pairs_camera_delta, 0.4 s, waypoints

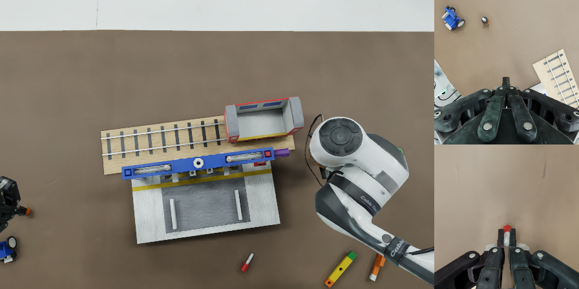R 294 36 843, 24 14 96, 7 99 -16, 8. L -395 130 596, -1 15 99, 38 -92 15, 0. Camera 873, 1 -15 -99

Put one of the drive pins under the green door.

R: position x=+1 y=-3 z=-20 rotation rx=+0.0 ry=+0.1 rz=+0.0 grip=-8 | L: position x=+0 y=+0 z=+0 grip=+29
